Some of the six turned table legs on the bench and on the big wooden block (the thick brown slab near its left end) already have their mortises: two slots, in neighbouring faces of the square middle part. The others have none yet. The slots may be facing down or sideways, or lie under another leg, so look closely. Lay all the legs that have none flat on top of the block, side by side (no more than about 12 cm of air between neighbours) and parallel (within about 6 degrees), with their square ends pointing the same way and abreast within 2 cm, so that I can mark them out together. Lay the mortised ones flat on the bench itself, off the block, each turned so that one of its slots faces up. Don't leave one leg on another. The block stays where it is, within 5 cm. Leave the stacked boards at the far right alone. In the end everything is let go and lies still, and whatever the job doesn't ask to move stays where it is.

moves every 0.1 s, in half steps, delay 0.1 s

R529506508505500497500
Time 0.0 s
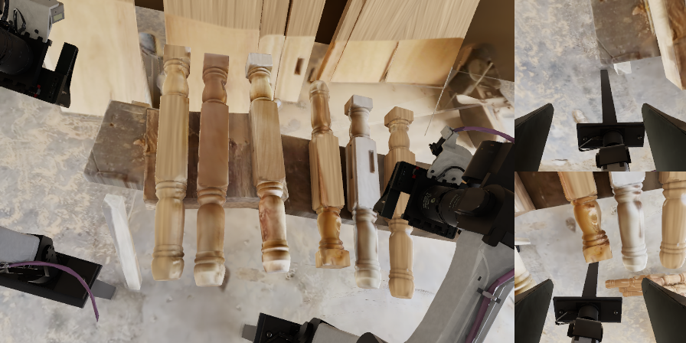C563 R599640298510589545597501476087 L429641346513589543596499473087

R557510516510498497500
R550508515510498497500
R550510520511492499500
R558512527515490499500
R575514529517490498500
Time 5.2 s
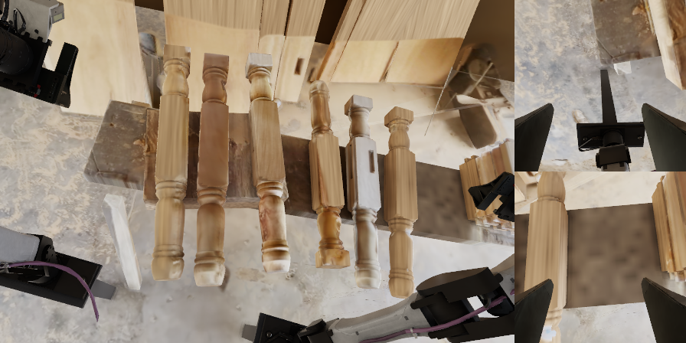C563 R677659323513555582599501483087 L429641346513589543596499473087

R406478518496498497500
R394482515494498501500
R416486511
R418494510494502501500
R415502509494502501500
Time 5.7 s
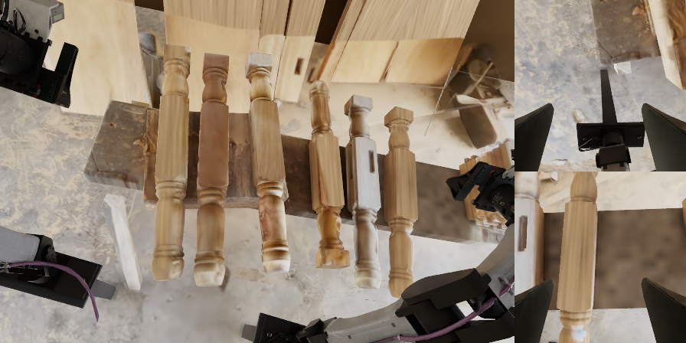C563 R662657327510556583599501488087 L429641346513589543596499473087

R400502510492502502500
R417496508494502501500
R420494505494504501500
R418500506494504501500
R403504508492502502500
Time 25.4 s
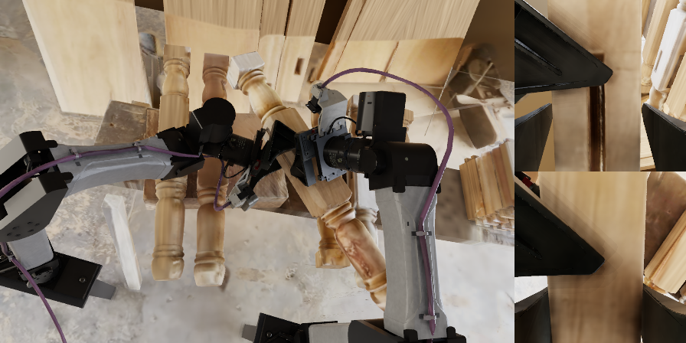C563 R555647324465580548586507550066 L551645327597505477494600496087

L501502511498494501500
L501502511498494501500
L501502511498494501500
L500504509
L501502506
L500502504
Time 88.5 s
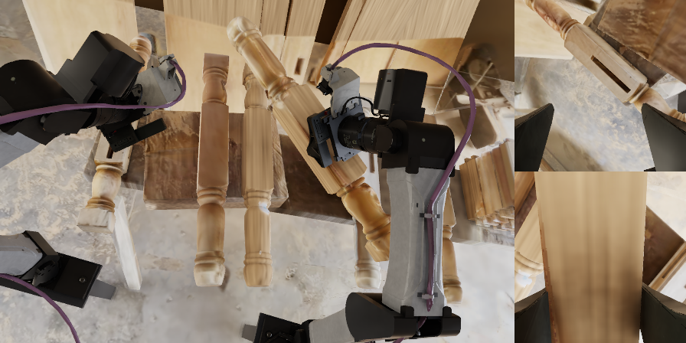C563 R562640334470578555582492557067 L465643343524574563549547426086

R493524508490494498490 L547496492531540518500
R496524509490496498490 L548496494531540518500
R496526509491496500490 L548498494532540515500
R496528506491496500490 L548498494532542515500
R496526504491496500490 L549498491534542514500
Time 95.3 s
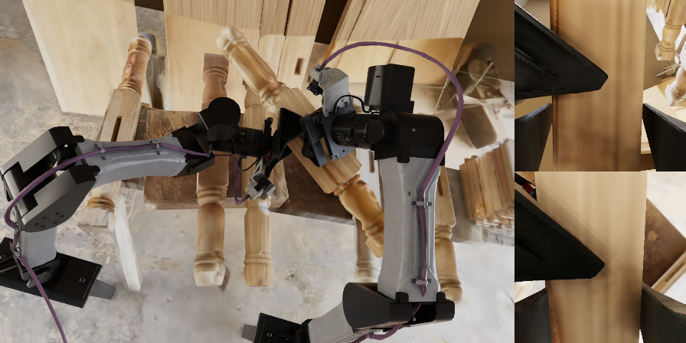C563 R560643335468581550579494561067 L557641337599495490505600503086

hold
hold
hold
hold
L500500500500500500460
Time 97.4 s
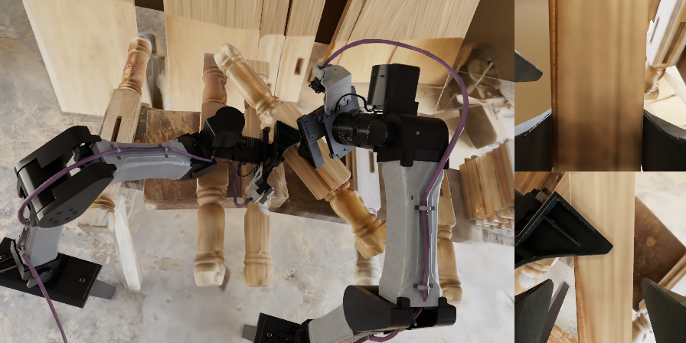C563 R559641336466579552579493561087 L557654339600503493496600497066

R532442457514500511500 L494422492511502486490
R537418444521500514500 L497454495507502492490
R525420447522496513500 L502488499
R519422448522494513500 L504516503
R518422451522494513500 L504528504
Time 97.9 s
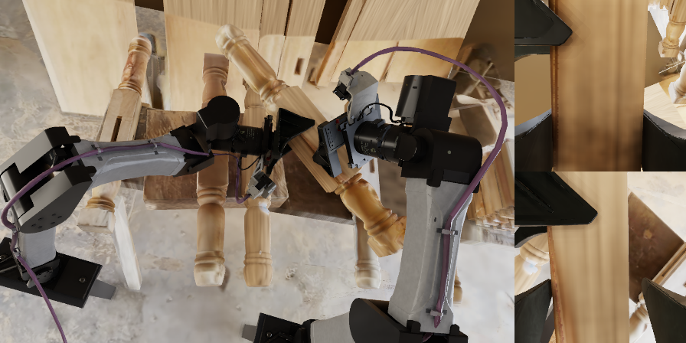C563 R565634329464574556580494559087 L556639337599494491506600503066

R528438457519502511500 L490528507495494507490
R533446463515510508500 L477526507492488511490
R537460463509516504500 L447526511488476515490
R542472463504522503500 L420522509485466519490
R548478462504528503500 L403514513482456518490
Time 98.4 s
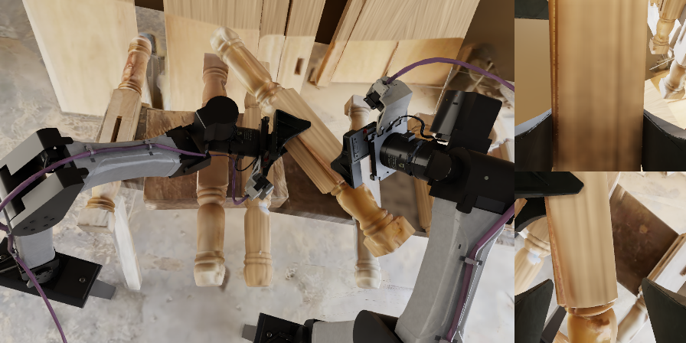C563 R572628323464570562584496554087 L553642337600500495500600500066

R554480457501532502500 L401512516479452517490
R560484454498536501500 L409518519477448516490
R562490458496536502500 L419532521471448519490
R561494461495536503500 L434546520469448518490
R558496460495536503500 L442556518466448517490
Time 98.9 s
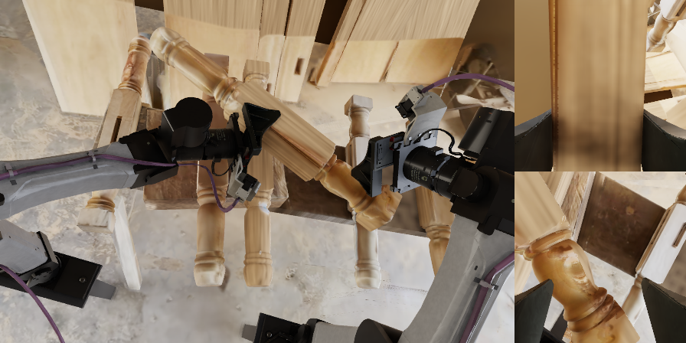C563 R582626317475570567593498537087 L536637338597511522491599489066

R554494460496534502500 L448558517465446515490
R549492460496532502500 L448556517463446516490
R533492468498522501500 L450544521465444511490
R520492477500514500500 L451524522467442505490
R509490482502508499500 L454496525471440496490
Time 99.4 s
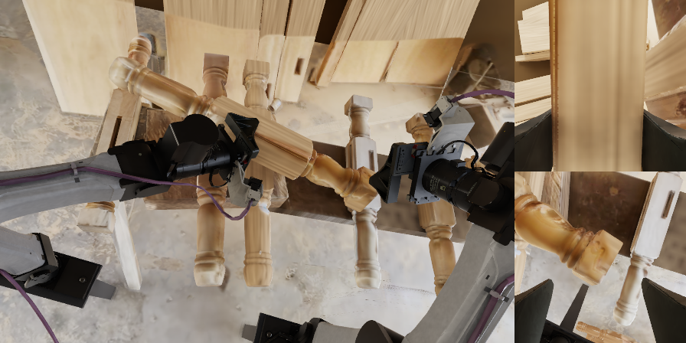C563 R591627313485572567598501521087 L527647338584533543482592466066

R507490483502506499500 L457478526475440490490
R507490483502506499500 L457476526475438486490
R505488484501506497500 L456488524474438488490
R503488487 L454502523470438490490
R503490492 L454512523471438492490
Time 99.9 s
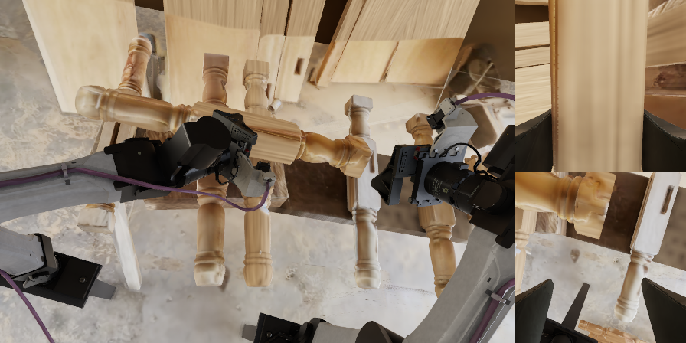C563 R591626311486573567598501519087 L520645338569542559494585447066

R503490496 L458520523470436490490
R502492499 L462528523471436492490
R501494502 L465538524471436492490
R501496502 L462546523471436492490
L462548523471434492490
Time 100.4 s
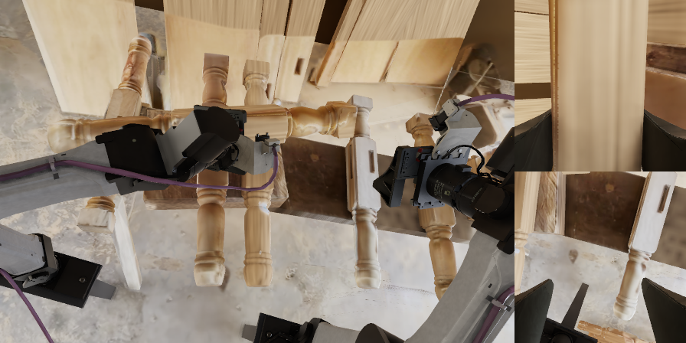C563 R591625310488572568598500518087 L511642339553550568517572433066

L459546525474434493490
L458544528477432489490
L456542529479430488490
L452542533479428490490
L449544537482428491490
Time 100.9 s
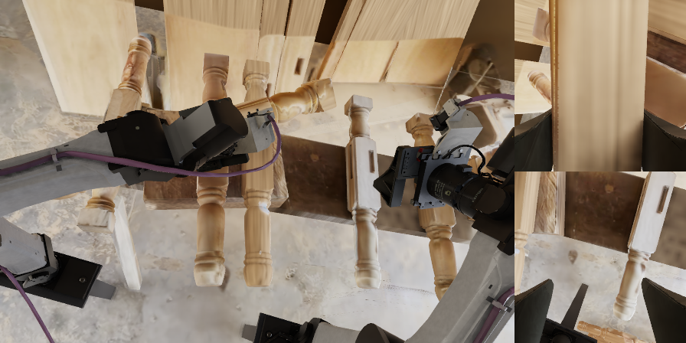C563 R591625310488572568598500518087 L506643337540561569542555428066

L448546535484428490490
L449548532485430492490
L449548532485430492490
L449548532487430491490
L449550532488430490490
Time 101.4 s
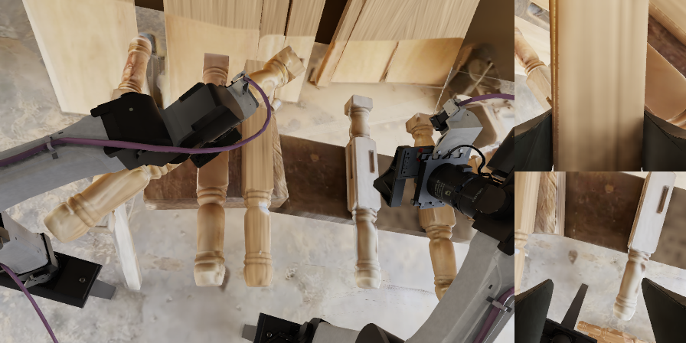C563 R591625310488572568598500518087 L499644337527567569570535438066

L448550531488430490490
L445548530491430491490
L445544528493430490490
L443542529495430489490
L439540526496432488490
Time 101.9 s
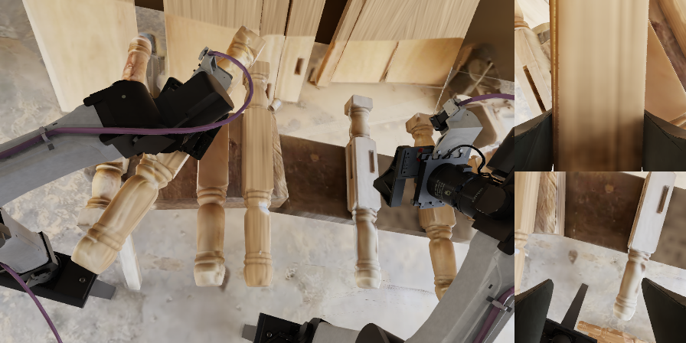C563 R592625310488572568598500518087 L493647338517572567590516460066

L435540526496430488490
L428542521499430489490
L431576519496440497490
L439612517495452507490
L449634519492460515490
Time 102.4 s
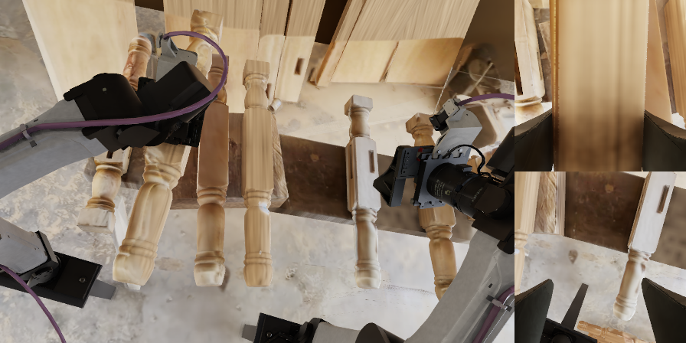C563 R592625310488572568598500518087 L488647340513572568599495487066

L454618514491468522490
L454608510492474524490
L458598514496478522490
L457600513496480522490
L450598507495480525490
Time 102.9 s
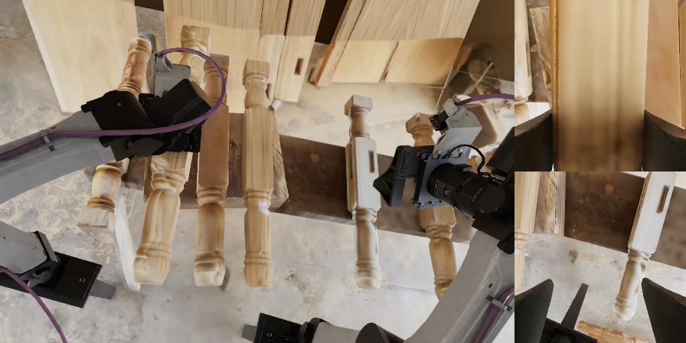C563 R592625310488572568598500518087 L488659341510574567599492494066

L449582505495480525490
L450574507496480524490
L451570509498480523490
L450574507498480523490
L447574506496480524490
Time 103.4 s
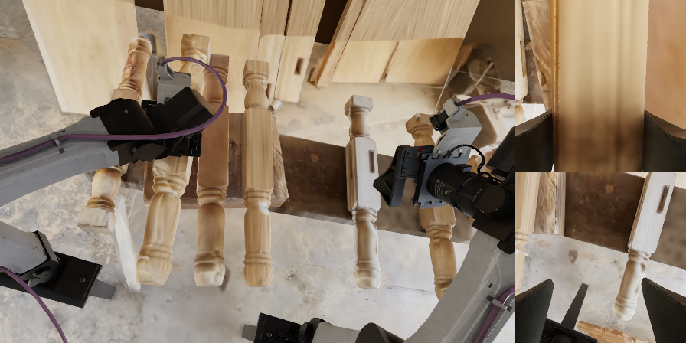C563 R592625310488572568598500518087 L489665341510574566599491494066

L446578505497480526490
L445582503496482527490
L444582504496482527490
L444578499494482528490
L444576499492482529490
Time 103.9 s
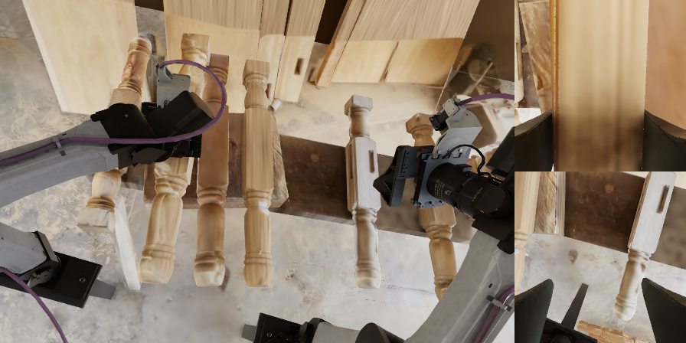C563 R592625310488572568598500518087 L489666342511573568599490495066

L444574499492482529490
L444574499492482529490
L444574499492482529490
L448570499493484526490
L457562499492486524490
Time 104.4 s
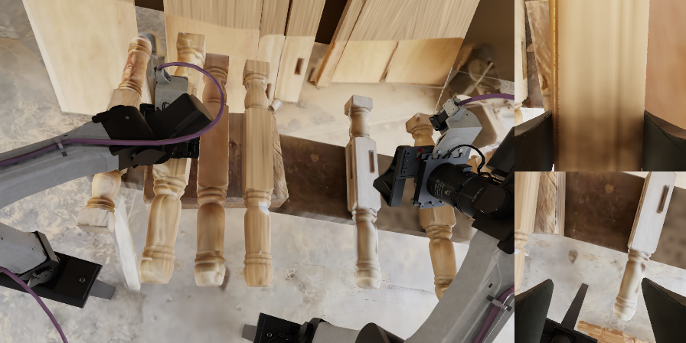C563 R592625310488572568598500518087 L486669342506574567600493498066

L477538503497492517490
L498506510505496506490
L501488511509498500490
L501486511509498500490
L500490504
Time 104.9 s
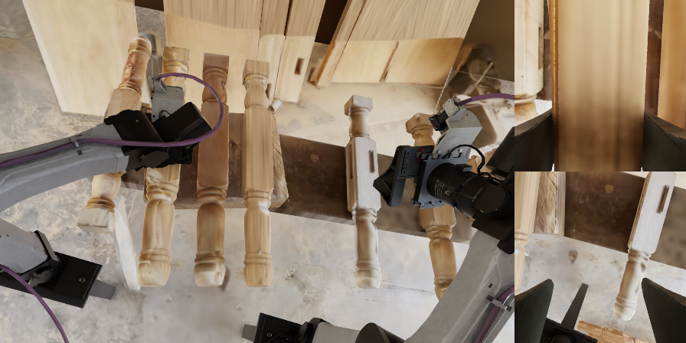C563 R592625310488572568598500518087 L482677342496576564600502503066

L501492502
L502494499
L502494499
L502494499
L505506493504502498490
L508520489506502499490
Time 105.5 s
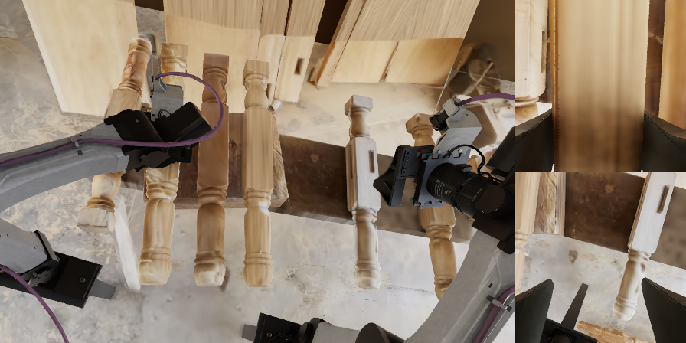C563 R592625310488572568598500518087 L481676342496575566600503504066

L504532487
L495540485
L490532489
L493520495
L493514495
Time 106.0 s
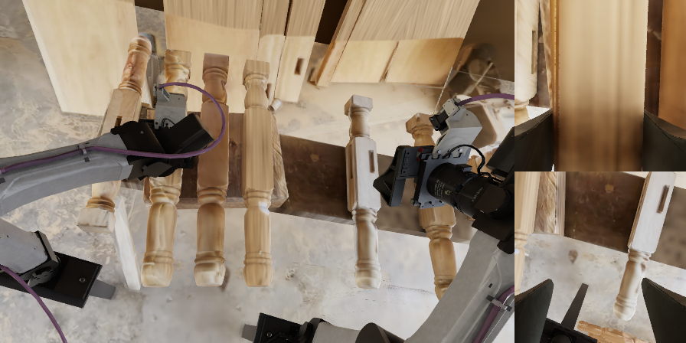C563 R592625310488572568598500518087 L483681342497573568600502503066

L492514493
L491514491
L491514491
L491514491497500504522
L491514491497500504522
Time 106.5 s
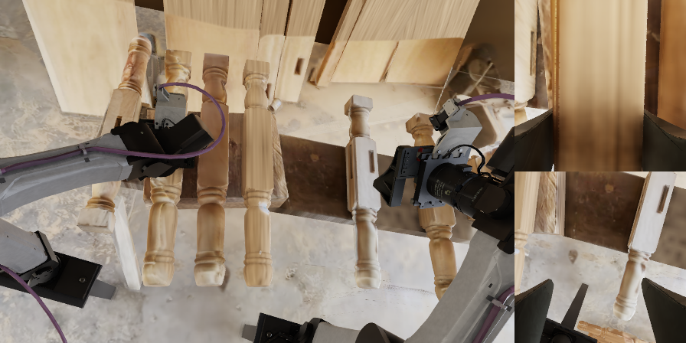C563 R592625310488572568598500518087 L483681342497573569600501503067

L491514491497500504519
L496540479485504505500
L502552477479508508500
L504550478480508505500
L505542479482508505500
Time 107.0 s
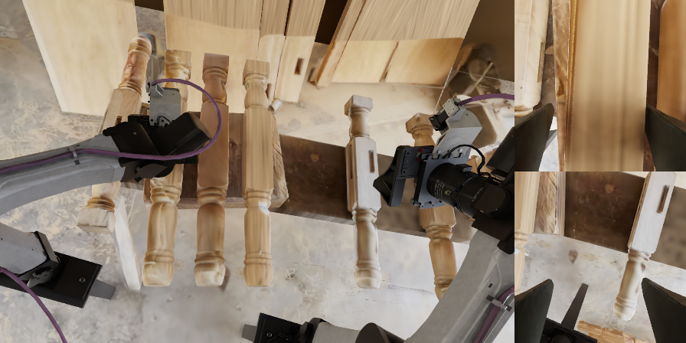C563 R592625310488572568598500518087 L482678344496568573600500506086

L504494480486506503500
L504446485492504502500
L508394498499504494500
L504362507504502491500
L477380516504506489500
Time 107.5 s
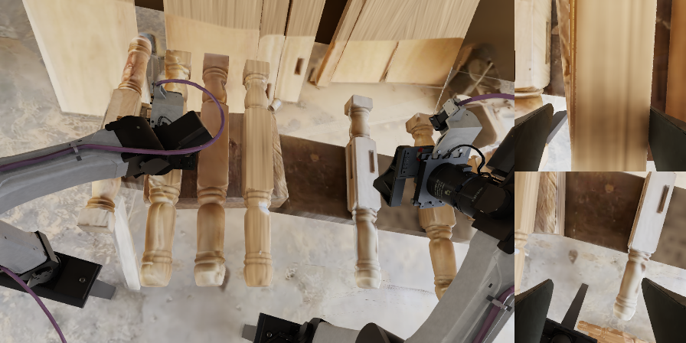C563 R592625310488572568598500518087 L480675338494576565600506503087

L453404522501510488500
L428426518496514493500
L448438513496514493500
L452440511496518493500
L445442512495520494500
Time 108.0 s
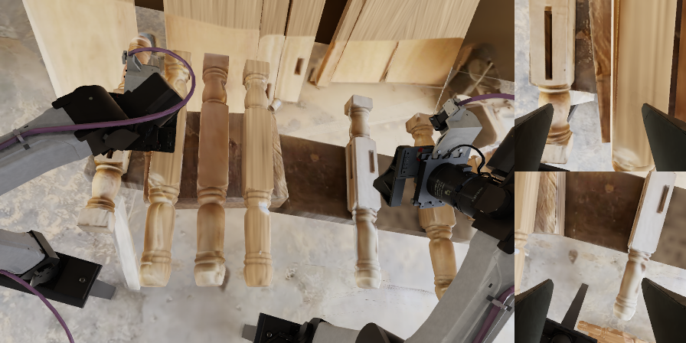C563 R592625310488572568598500518087 L470662340497579561600504500087

L430436513495522494500
L451438509498520492500
L453438508499522494500
L446440509497524495500
L430436513497524495500
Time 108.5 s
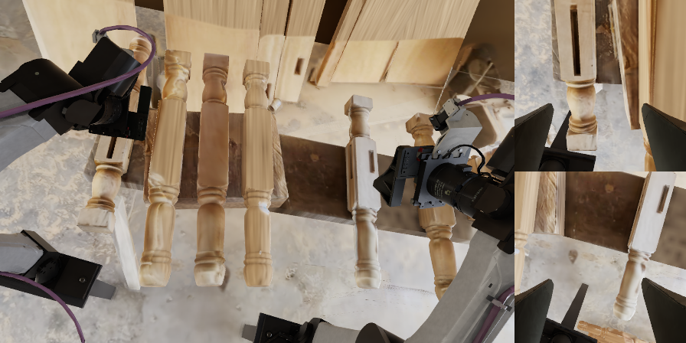C563 R592625310488572568598500518087 L456657342501584554600503493087

L451438509501522493500
L453438508503524492500
L448440508501526493500
L441440512500524496500
L454448514502524495500
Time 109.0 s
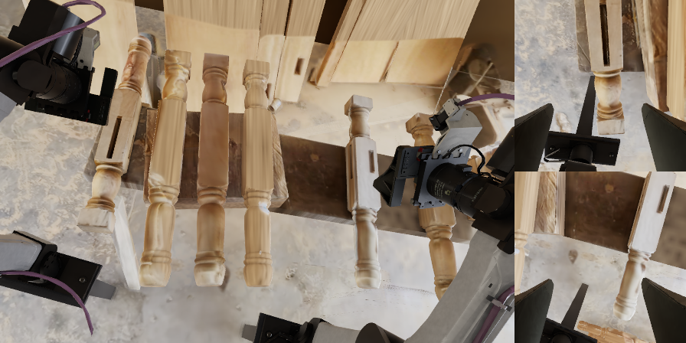C563 R592625310488572568598500518087 L442650343505588547599502487087

L465458515503524496500
L471464513503520496500
L477464512505518497500
L479466513505516497500
L483468511505514497500
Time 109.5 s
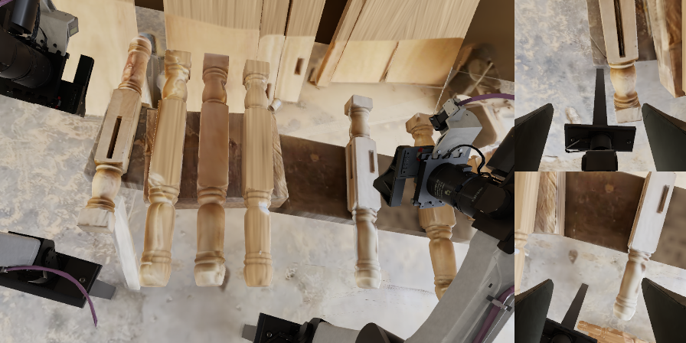C563 R592625310488572568598500518087 L434646344509590543598500479087

L485470510507510496500
L485472510507510496500
L485470510507508496500
L485472510507508496500
L491474509508508498500
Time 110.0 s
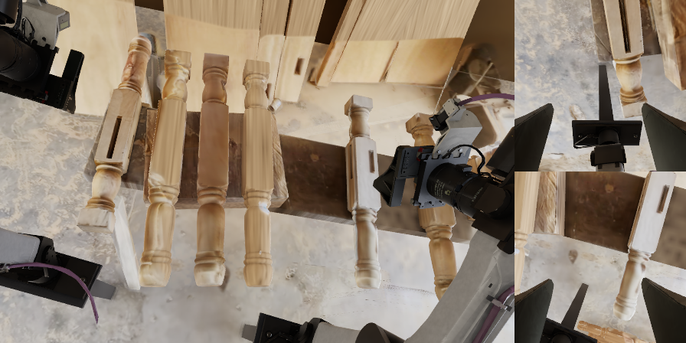C563 R592625310488572568598500518087 L430644344510591540597499476087

L496476509508506498500
L500478509508506498500
L499480507508504498500
L499480507507504496500
L499480507509504496500
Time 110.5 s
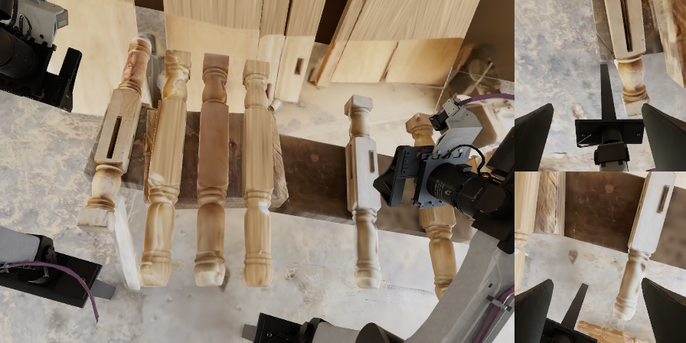C563 R592625310488572568598500518087 L429643345511591540597500474087

L498484505507502496500
L499490503
L501492502
L501496502
hold
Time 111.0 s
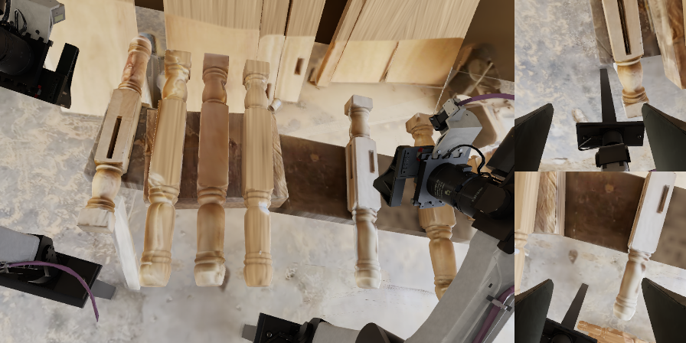C563 R592625310488572568598500518087 L429641346513590542596499473087

hold
hold
hold
hold
hold
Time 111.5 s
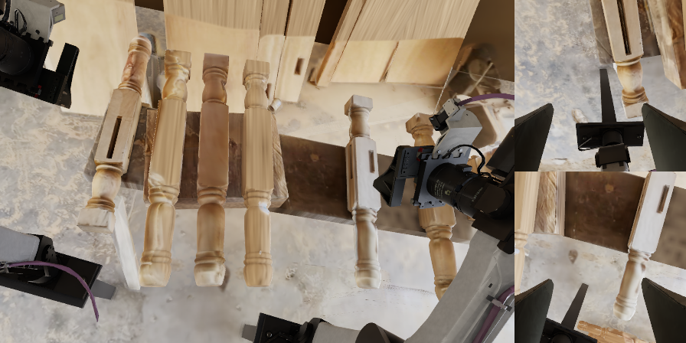C563 R592625310488572568598500518087 L429641346513590542596499473087

hold
hold
hold
hold
hold
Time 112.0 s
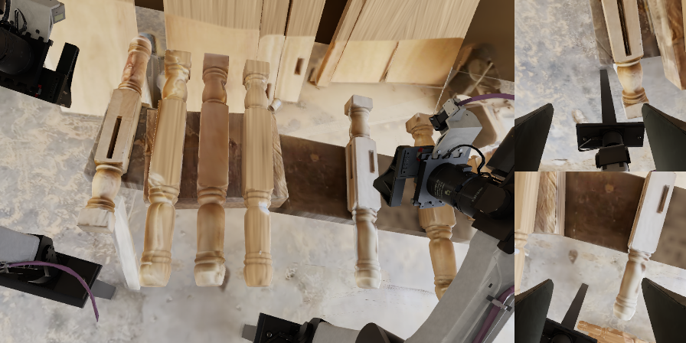C563 R592625310488572568598500518087 L429641346513589543596499473087

hold
hold
hold
hold
hold
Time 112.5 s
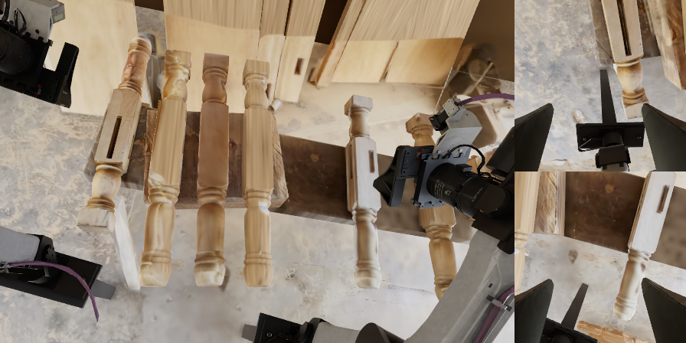C563 R592625310488572568598500518087 L429641346513589543596499473087

done
